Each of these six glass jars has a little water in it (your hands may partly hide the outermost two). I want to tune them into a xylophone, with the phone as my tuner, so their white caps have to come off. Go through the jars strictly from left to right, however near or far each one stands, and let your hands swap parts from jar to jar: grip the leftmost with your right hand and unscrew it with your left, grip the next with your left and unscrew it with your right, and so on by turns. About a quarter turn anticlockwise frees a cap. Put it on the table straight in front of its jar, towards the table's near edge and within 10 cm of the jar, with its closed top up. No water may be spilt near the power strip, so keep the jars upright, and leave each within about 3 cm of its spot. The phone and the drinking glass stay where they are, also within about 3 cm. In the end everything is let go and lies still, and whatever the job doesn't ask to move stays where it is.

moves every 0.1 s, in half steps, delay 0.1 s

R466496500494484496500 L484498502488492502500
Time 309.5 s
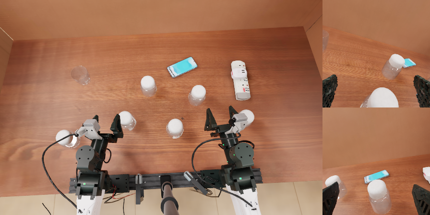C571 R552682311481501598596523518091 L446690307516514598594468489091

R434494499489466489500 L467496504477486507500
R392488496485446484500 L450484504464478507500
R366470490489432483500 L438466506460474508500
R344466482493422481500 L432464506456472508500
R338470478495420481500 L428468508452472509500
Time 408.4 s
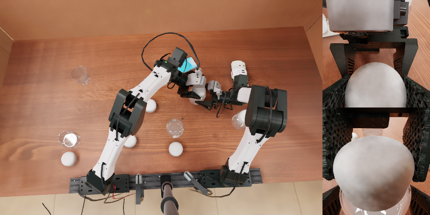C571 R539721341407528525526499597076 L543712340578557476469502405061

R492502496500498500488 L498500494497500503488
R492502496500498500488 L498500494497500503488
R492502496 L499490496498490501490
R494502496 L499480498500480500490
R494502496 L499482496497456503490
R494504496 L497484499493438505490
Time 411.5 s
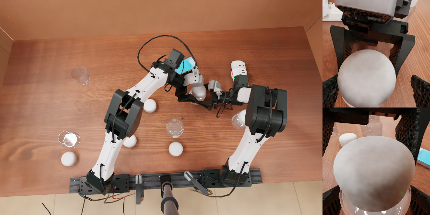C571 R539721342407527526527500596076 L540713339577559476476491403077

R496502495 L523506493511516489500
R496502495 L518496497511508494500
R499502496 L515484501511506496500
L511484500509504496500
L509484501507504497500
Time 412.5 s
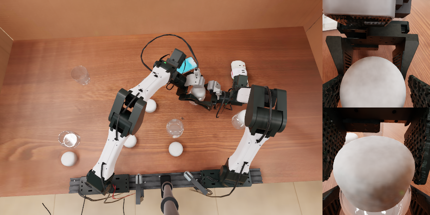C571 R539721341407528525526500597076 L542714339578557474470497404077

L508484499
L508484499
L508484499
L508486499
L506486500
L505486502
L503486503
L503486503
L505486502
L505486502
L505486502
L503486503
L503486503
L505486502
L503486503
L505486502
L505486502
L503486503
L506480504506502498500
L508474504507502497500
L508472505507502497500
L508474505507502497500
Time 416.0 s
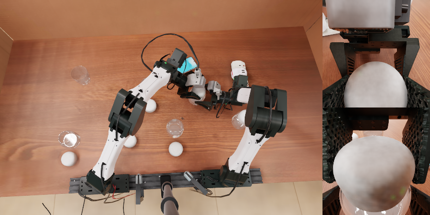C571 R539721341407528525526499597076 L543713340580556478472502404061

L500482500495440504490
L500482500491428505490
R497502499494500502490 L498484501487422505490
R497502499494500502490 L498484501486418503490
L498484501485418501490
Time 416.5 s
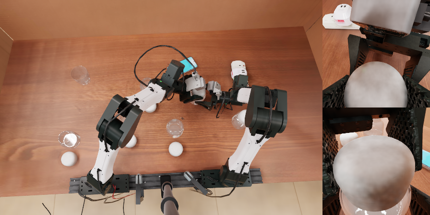C571 R539721341408529525526497597076 L543712341583555514514504401061

L497484499487430500490
L497486499489444500490
L500476500494464500490
L504466500497480499490
L504452500499490498490
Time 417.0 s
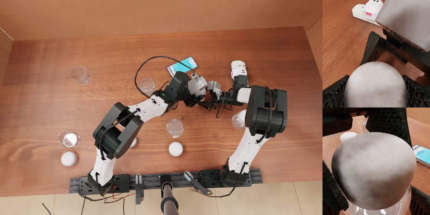C571 R539721341408529525526500596076 L543712342574557536544500410061

L504440499502494499490
L501428502
R503500503 L496422506507500495490
R504500505 L490424508506500493490
R504500505 L483428511506500493490
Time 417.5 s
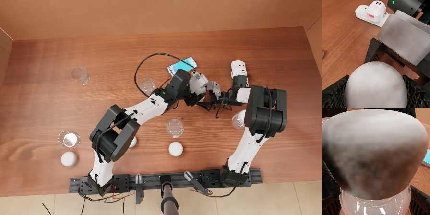C571 R538721340407528524525500597076 L542706341572559536545499411061

R504500505 L475450507505500496490
R503500503 L467470508504500499490
R503500503 L473480512
R505500502 L483488511
R505500502 L491484510504496500490
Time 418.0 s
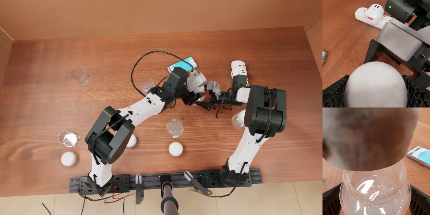C571 R538721341407528524525500597076 L540704340573559534544498410061

R503500503 L491484510504496500490
R503500503 L491484510506496500490
L491484510506496500490
R503500503 L491484510504496500490
R503500501 L491484510504496500490
R503500501 L491484510504496500490
R505500502 L489484511506496500490
R505500502 L489484511506496500490
R503500503 L491486510504496500490
L491484510504496499490
L491484510504496499490
R503500501 L491484510504496499490
R504500500 L491484510504496499490
L491486510504496499490
L491486510504496499490
L492486507504496499490
L494486507
L494486507
L494486507
L494486507
L494486507
L494488507
L496494506
L497500503
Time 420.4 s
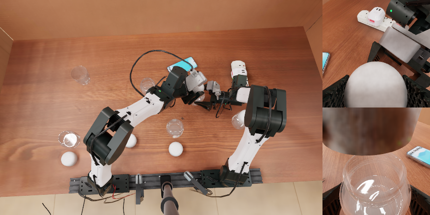C571 R538721341407528524525500597076 L539702341573558536545499411061

hold
hold
hold
R503494501500502500516 L503498501
R505486502499502498516 L503494501500498500490
R515462499497506497511 L504474500499494498490
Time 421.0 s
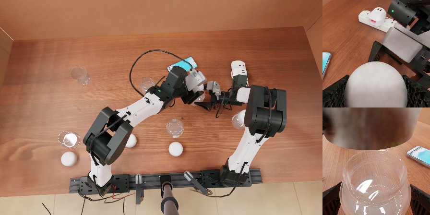C571 R539722341408530525526499597090 L539702342573558537545500411061

R523436498496508495500 L506454500501492497490
R546412491482518487500 L509450495496486500490
R565402486471526479500 L511454494492478501490
R581408476459538475500 L518466485488470502490
R587422470449546472500 L521474477486464503490
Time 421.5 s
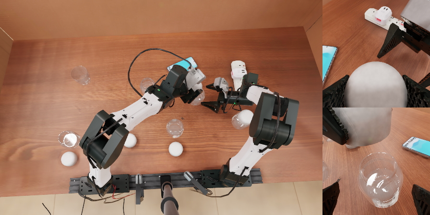C571 R549710336415543528539517591090 L536699340566563541555497416061

R582434469438554478500 L524478472484460504490
R576442476434560484500 L524478472485456501490
R568448481431566494500 L529478470489454498490
R561448481431570498500 L532480465490454495490
R552450480432574502500 L533498462490456497490
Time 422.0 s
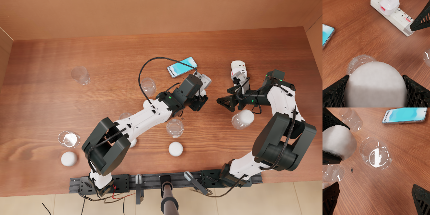C571 R565700330431566531569545557090 L540700331552572547573492432061

R548448480435578503500 L533518462489456500490
R544450479438582506500 L532524467491456499490
R544452479441584507500 L531532469491456499490
R541456478441586509500 L526548471492454501490
R539460479444588510500 L522554473494454500490
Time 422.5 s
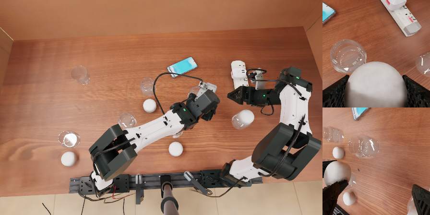C571 R575694325445578530581559497090 L545703322539575553587488452061

R537464478444590510500 L521554477497456499490
R535466474446590510500 L519554478499456498490
R534470472446590510500 L515556484504458499490
R534472472448592509500 L512558487506458500490
R534482472448592509500 L506560493512458504490
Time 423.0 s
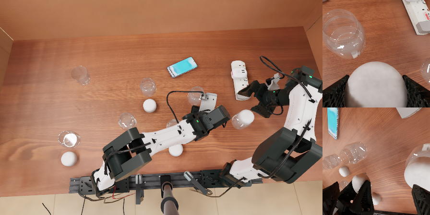C571 R582691319455586524560550437090 L547712317526575561596487475061

R534490472446594510500 L501562502517458504490
R534490470447594507500 L494562513526458507490
R534492470447594507500 L487560522533460509490
R532494471451590506500 L486556525534466511490
R530494472455586504500 L482550522533470513490
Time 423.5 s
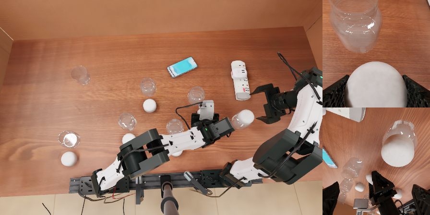C571 R589690313462591517513523404090 L544723319507567574600493497061

R523494476462574501500 L487540516528478511490
R520494480466566500500 L493534511522484509490
R516494485474552499487 L500528504515490507490
R513494489480542499487 L504528499511496507490
R506494493489526498493 L502522495507498508490
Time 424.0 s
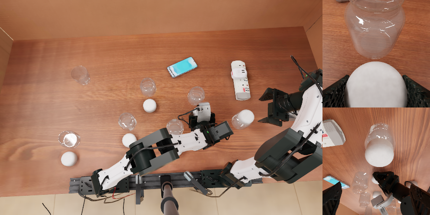C571 R593689309466593511478504402078 L542728322497559581600496506061

R501496497493514498500 L496520491502500512490
R498496501497508499500 L496522489500502513490
R498496501497506499500 L498522490502502510490
R498494501 L500522489502502510490
R496494501 L501522491502502510490
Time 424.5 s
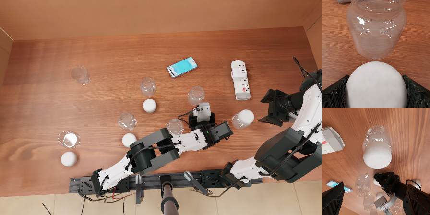C571 R594690309466594510475501403078 L541728322496558581600497506061

R496494501 L501522491502500510490
R496492501 L501520491502500510490
R496492501 L501520491503502507490
R496494501 L504520492503502507490
R496494500 L501520491503500507490
R496494500 L498522490502500510490
R496494500 L498522490502502510490
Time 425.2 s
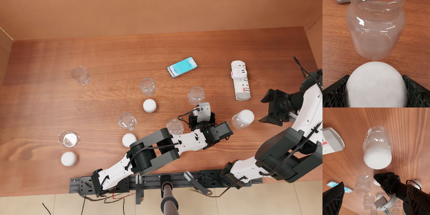C571 R594690309467594510475501403078 L541728322497558581600497506061

R496494500 L498522490502502510490
R496494500 L498522490502502510490
R496494500 L500522489502502510490
R496494501 L500522489502500510490
R498494501 L500522489502502510490
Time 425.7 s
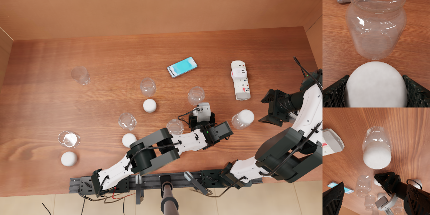C571 R594690309467594509472500404078 L541728322497558581600497506061

R498494501 L501520491501502508490
R498494501 L501520491503500507490
R498494501 L501520491503502507490
R498494501 L501520491503502507490
R498494501 L500522489502502510490
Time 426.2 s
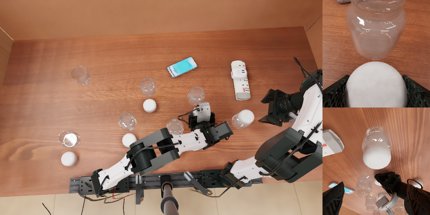C571 R594690309467594509472500404078 L541728322497558581600496506061

R498494501 L498522490502500510490
R498494501 L498522490502500510490
R498496501 L498522490502502510490
L498522490502502510490
L498522490502502510490
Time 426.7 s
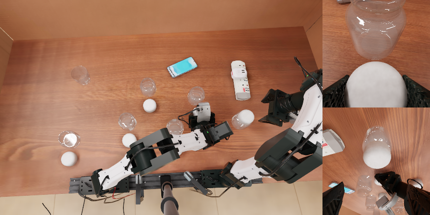C571 R594689309467594510472500404078 L541728322497558581600496506061

L498522490502500510490
L498522490502502510490
L499530485503502514490
L498536484502502516490
L497540482503502518490
L499542481503502518490
L503534484503502514490
L504526488504502511490
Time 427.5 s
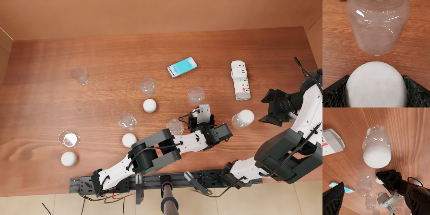C571 R593689309467594510472501404078 L540731321495558581600501506061

R498500501 L507506495504502505525
R497500499503500501500 L508490499504500500525
L509488496503500501516
L509488496
R499496503503500501500 L515460490501502497500
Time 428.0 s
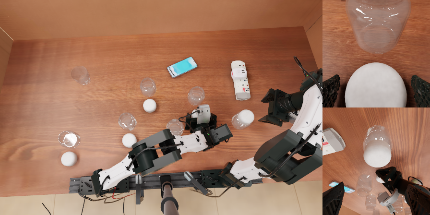C571 R593688309468594511472502404078 L540731321494558581600502506084

R500490506506500500500 L523430483502504493500
R501488502504500500500 L550382496500512478500
R499486498503502503500 L574350511498522467500
R502486499 L592334519498538460500
R500486500 L599336520500552460500
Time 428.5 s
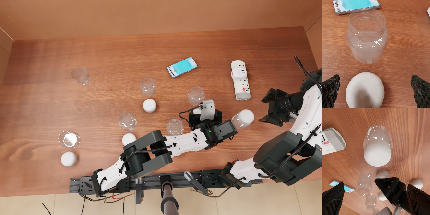C571 R593687308468594511472502404078 L548710321510558581599486498084

R503486503 L588388501505570474500
R505488502503502501500 L581436478512584487500
R505490502 L566502437526592505507
R506492500 L561546411536596516507
R506498500498502501500 L550564404548592520500
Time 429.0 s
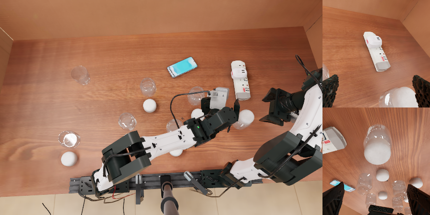C571 R593686308468594511472502404078 L563691320558538572581466452091

R506504500 L545556404558588519500
R503520503498500501500 L551562408563578515500
R500536506499498503500 L558582414563570515500
R494554507495496504500 L563614440544550522500
R488566502494496507500 L566622460527536522500
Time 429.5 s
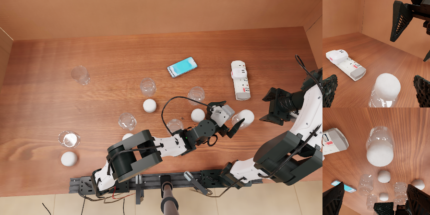C571 R594689310469594513472504404078 L571696309585511551552492415091

R487552500494496507500 L552582474516522515500
R490534495492498507500 L539534479511516507500
R494522496494498507500 L527512481507512502500
R495520498494498507500 L523512483504510500500
R495520498494498507500 L522518483501508504500
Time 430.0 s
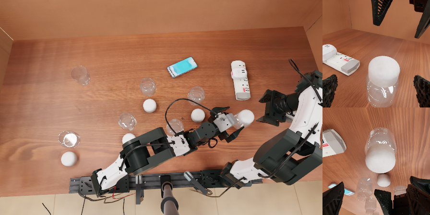C571 R593693310469594512474504404078 L575703307588512546546499411091

R495520498493500505500 L520522484501506504500
R495520498493500505500 L520522484501506504500
R495520498494500507500 L520522484501506504500
R497520497494500507500 L520522484501506504500
R497520497494500507500 L520522484501506504500
R497520497494500507500 L520522484501506504500
R497520497493500505500 L520522484501506504500
R497520497493500505500 L516522485500506504500
R496518495493500505500 L509518490
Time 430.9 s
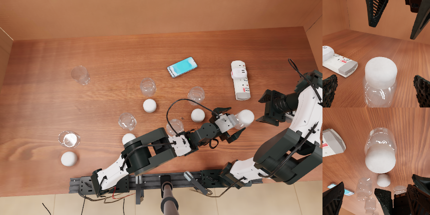C571 R593693310469594511474503403078 L577705306589512544544500410091

R497516497495500504500 L505508496
R497516497495500504500 L504504499
R497516497495500504500 L504506499
R497514497495500504500 L502506499
R497514497495500504500 L502506499
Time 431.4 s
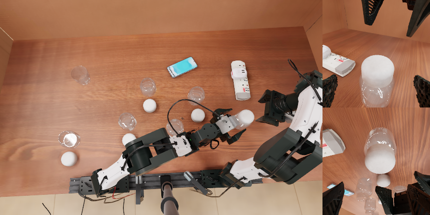C571 R593694310468594511474503403078 L577705305589512543544500410091

R497512497 L502508499
R497508499 L502506499
R497508499 L502508499
R497508499 L500508500
R497508499 L500508500
R497508499 L499508498
R493518498498498505500 L516526509500498500500
R489530498496498508500 L530544518502496499500
R484538497498498505500 L546566526501494497500
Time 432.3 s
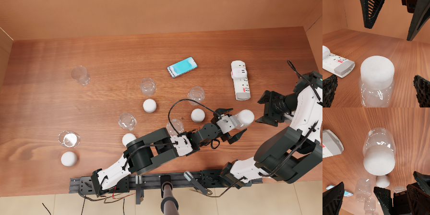C571 R592696310467594510474501403078 L580707307589511543544500410091

R480540499 L551574528501494497500
R476550498 L545566524502496495500
R475560496498498505500 L536556521502496495500
R475560496496498506500 L523542515502496495500
R475554496498496505500 L515532511502496495500
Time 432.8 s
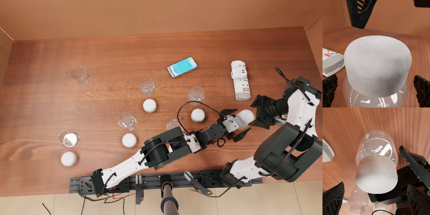C571 R589708310467594508477501403078 L589721310590508544544501410091

R480546497498498505500 L507516508
R482536498 L502508506
R489518500499498503500 L501498502499498498500
R494504502500498500500 L504492499501500497500
L502494499
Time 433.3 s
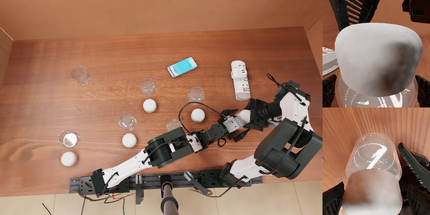C571 R587714310467594507479500402078 L590723311590507544544501410091

L502494499
L500496500
L500496500
hold
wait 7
R500500500500500500470 L500500500500500500472
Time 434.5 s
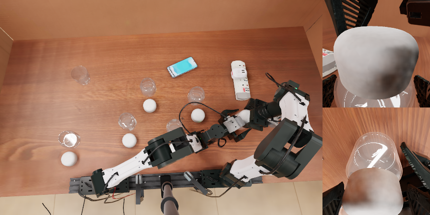C571 R587714310467594507480500402078 L591723311590506544544501410091

R500500500500500500470 L500500500500500500472
R501500497500500500486 L500500500500500500487
R499498498500500500487 L500500500498500501488
R499500498500500500487 L500500500498500501488
L500500500500500500488
R502498499497490499490
R504496499497478497490
R506496500499456496490
R506496500499436498490
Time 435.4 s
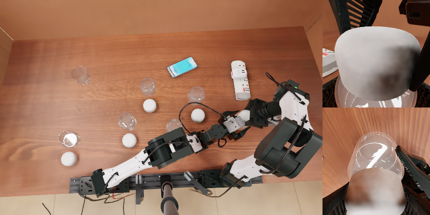C571 R587714310466594505483500401061 L590723311589506546546501411075

R507496495500418496490
R508496493502408495490 L502502495500506500490
R508498493502404495490 L502500495501506502490
R508498493503406497490 L503502497
R507498495502408499490
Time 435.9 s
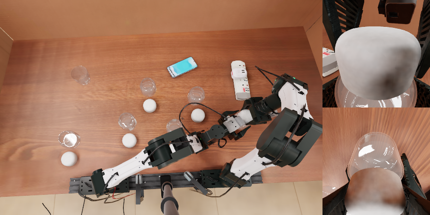C571 R587714310467594489529499404061 L590723311589506546546500411076

R507496495502408499490
R507496497502410499490
R506496498500410500490
R506496498500412500490
R506496500498414501490
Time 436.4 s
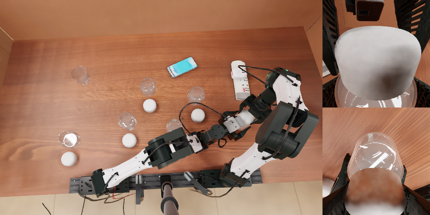C571 R587714309479594474575499433061 L591723311589506544544500410076

R506496500498428501490
R507496502498442501490
R505488502500462500490
R506478504502476499490
R504468505502488499490
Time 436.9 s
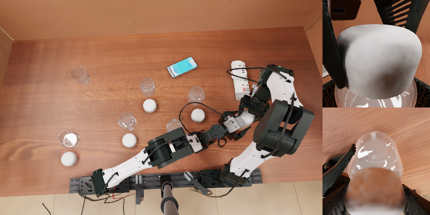C571 R588713309488594469592499461061 L591723311590506544544501410075

R503458503504492499490
R508450504
R514444503506498498490
R520454507504498499490
R525468510502498499490
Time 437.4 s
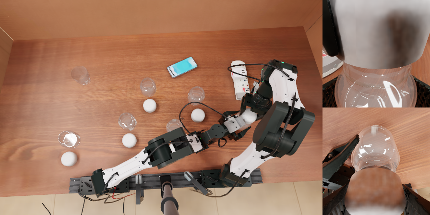C571 R588706309488594467593499463061 L591723311590506543543501410075

R530478512
R534486511
R524496506499500503490
R510502503
R504500500
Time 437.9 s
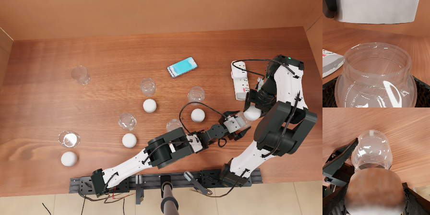C571 R591704311488594469593499463061 L591723311590506543543501410075

R504500500
R504500500
R504500500
R504500500
R504500500
R504500500
R504498500
R504498500
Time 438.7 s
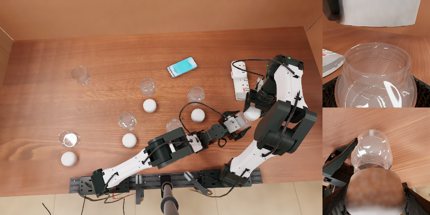C571 R591704311488594468593499463061 L591723311590506543544501410075

R504496500
R504498500
R504498500
R504498500
R504498500
R504498500
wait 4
R502496499 L497496497500502500517
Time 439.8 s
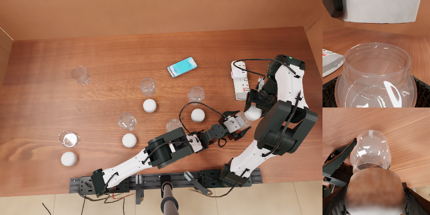C571 R592704311488594468593500463061 L591723311590506543544501410075

R503494501 L496492495499502503517
R507480502505506496490 L484472497500502504512
R509470501508512493490 L475440503501504504500
R515472494511526489490 L471388496504508499500
R519474489513538484490 L467354491505512496500
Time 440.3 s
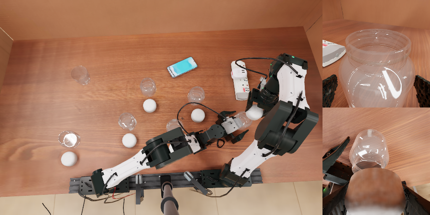C571 R593702310487594469591499460061 L587722309589515543543501410091

R525474480518560478490 L458352484504516499500
R524480472517576477490 L452364475504518499500
R519492461512588481490 L459400477506516498500
R514502456511594483490 L470434482505514496500
R506512453508598488490 L480462486505510496500
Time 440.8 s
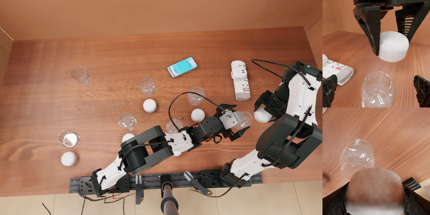C571 R600699305491598483565493424061 L579697306592513537537501407091

R500516449507600491490 L483474489505508496500
R496522450507602491490 L487472488504504494500
R494526451508602493490 L488466485506500493500
R488534451507602497490 L489464487504498492500
R482542451506602500490 L488466490501496491500
